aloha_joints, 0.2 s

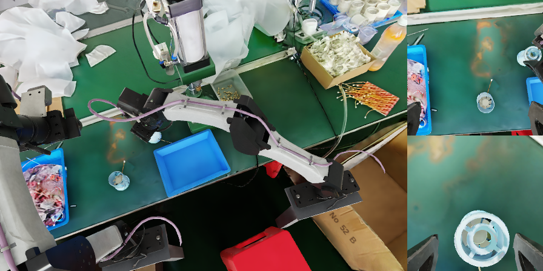R joints 55 150 143 -55 5 11, 360 185 82, 34 32 -88, 69 -72 0, 63. L joints 12 74 92 -79 5 11, 275 353 312, 49 1 -87, -1 -100 -1, 90. Camera -110 30 809, 46 -3 -89, -26 -96 -10
[0.207, 1.291, 1.599, -1.379, 0.092, 0.197, 1.00, 0.966, 2.621, 2.492, -0.961, 0.090, 0.184, 0.70]

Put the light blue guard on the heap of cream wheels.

[0.207, 1.291, 1.599, -1.379, 0.092, 0.197, 1.00, 0.963, 2.623, 2.493, -0.948, 0.106, 0.183, 0.79]
